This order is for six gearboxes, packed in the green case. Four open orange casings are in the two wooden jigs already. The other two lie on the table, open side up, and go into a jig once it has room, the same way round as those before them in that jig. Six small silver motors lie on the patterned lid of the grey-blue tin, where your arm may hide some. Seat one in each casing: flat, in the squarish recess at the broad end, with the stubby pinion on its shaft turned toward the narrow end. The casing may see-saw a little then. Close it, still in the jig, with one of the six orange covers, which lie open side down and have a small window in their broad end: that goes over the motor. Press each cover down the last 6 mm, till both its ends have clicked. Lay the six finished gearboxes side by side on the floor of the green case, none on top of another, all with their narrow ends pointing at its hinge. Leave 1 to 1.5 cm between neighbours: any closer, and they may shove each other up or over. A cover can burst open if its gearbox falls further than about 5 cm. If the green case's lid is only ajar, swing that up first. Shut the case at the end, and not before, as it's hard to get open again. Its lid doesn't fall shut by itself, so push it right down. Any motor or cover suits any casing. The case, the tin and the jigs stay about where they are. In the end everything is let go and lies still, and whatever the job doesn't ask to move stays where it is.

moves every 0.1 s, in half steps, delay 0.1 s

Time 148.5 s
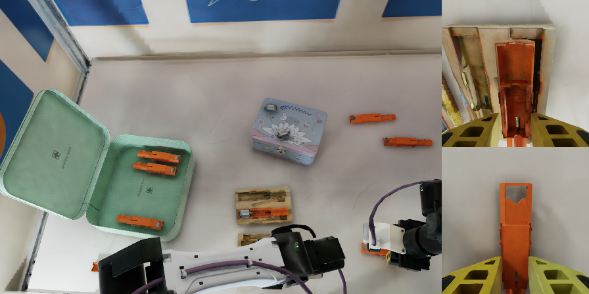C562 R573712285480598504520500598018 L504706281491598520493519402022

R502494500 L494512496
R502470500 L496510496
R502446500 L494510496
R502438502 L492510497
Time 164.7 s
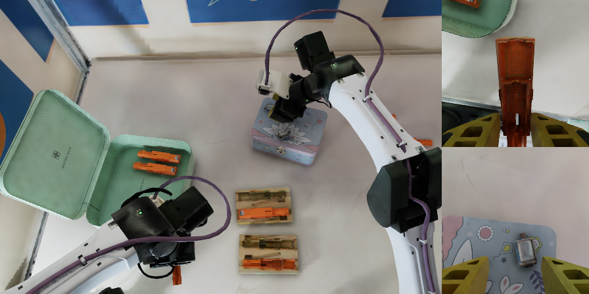C562 R512688375445579526528488595039 L459687284494600503599506492022

R493514511493496513500 L646488546515648511490
R496512498493496509500 L648504544513652513490
R498506496493496507500 L650518542511654517490
R500498498496498506500 L644532539511650517490
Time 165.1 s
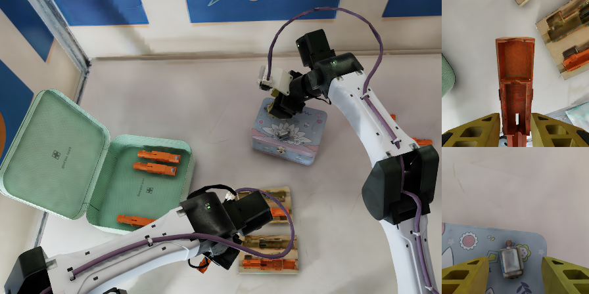C562 R512690376443578524528491596039 L481690287492599509569512429022

R500496498496498506500 L641540537509646517490
R502498496496498506500 L617536533509624515490
R502498496496498506500 L601530530509604511490
R502500498496498504500 L568528523509574507490
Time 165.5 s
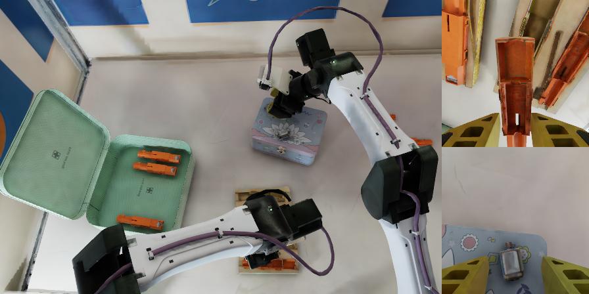C562 R511690376441577524527491596039 L498699290489599513515515402022

R504500498 L548532518508550503490
L531530514508532499490
L525526512508520497490
L517520507508514499490
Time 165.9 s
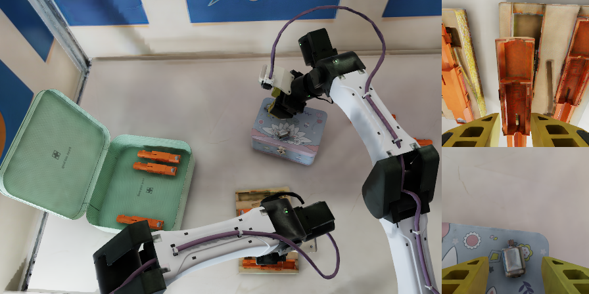C562 R512690376440577522527493596039 L503703291492598516498516401022

L510516505506510502490
L508512505506510504490
L508512503506508504490
L506512504506508504490
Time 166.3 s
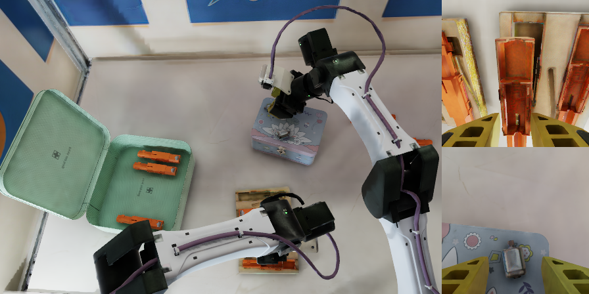C562 R512689376440577522527493596039 L503703292493598516497516401022

L506510504506508504490
L504508502504508504490
L502504502502506502490
hold
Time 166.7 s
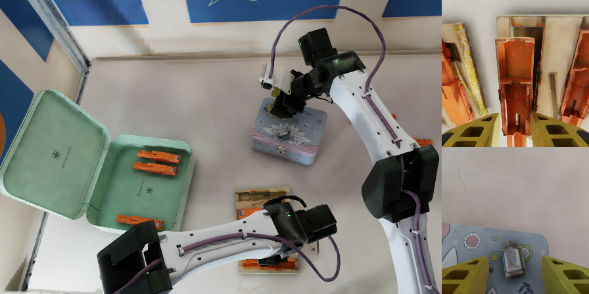C562 R512689376440577522527493596039 L504705292492598518493518402022

hold
hold
hold
hold
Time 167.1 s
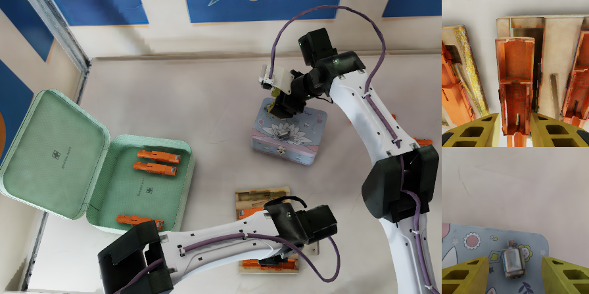C562 R512689376440577522527493596039 L504705292492598519492518402022

R500504500 L500502498
R500506500 L500504498
R500510502 L500508496
R500516502 L502512494
R500518502 L504512494
R500522502 L504512496
R498522502 L504510496
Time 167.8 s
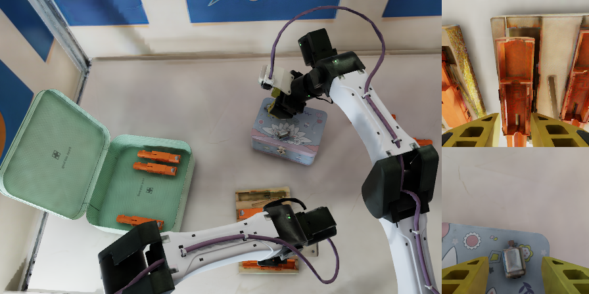C562 R512690376440577522527494596039 L504706291492598519492518402022

R498520502 L502510496
R498518504 L502508496
R498514504 L502506496
R498510504 L502504498
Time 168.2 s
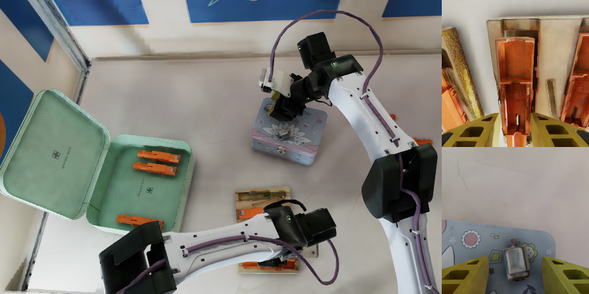C562 R512693376441578521527494596039 L504707291492598519492518402022

R498512504
R500512502 L502502496
R498508504 L502502496
R498506504 L502500494
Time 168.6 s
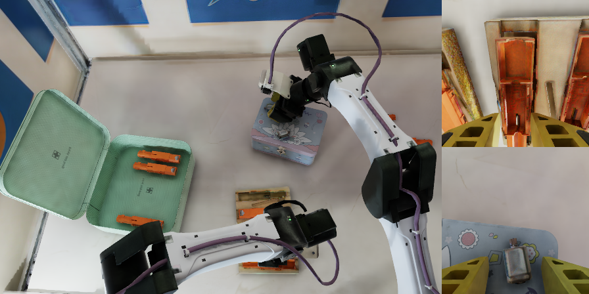C562 R512695375441578521527495596039 L504707291492598519491518402022

R498502504 L502500494
R498504502 L500500496
L500500496
hold
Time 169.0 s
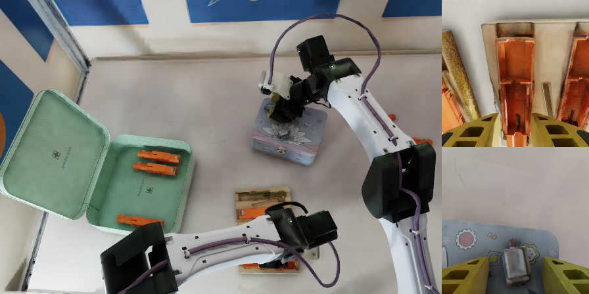C562 R512695376441578521527495596039 L504707291492598519492518402022

hold
hold
R500494502 L500502498498500502490
R502494500 L500504498494500502490
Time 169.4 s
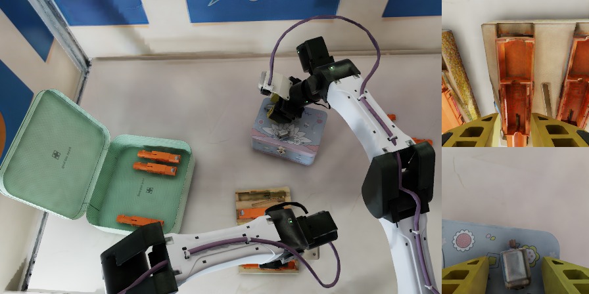C562 R511696376439577522527494596039 L504708290492598519492518402022

R504494498 L500504498492500503490
R504496496 L500502498490500501490
R504496496 L502500498490500499490
R504496498 L502500498488500501490
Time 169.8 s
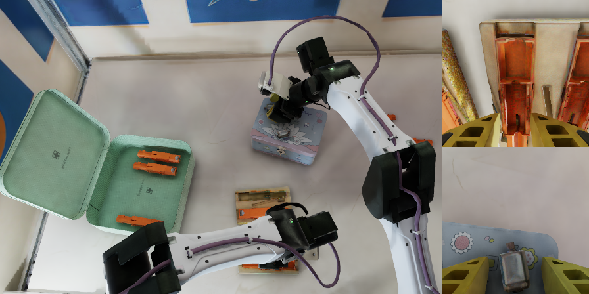C562 R511696376439576522527493596039 L504708290491598519492518402022

R506496498 L502500496488500501490
R506496498 L504500496488500499490
R504496498 L504500494488500499490
R504496498 L504502494486500499490
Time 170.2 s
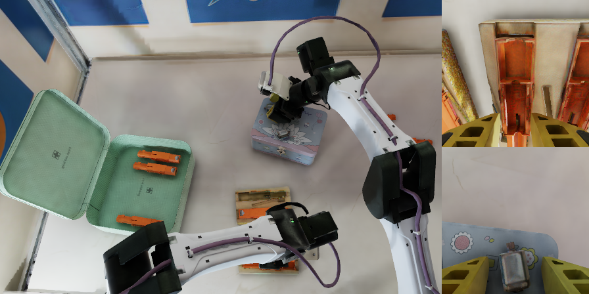C562 R511696376439576522527493596039 L504708290491598518493517402022

R504494500 L504500496486500499490
R504494500 L504502496484502497490
R502494500 L504500498484502497490
R500494500 L502500500484502495490
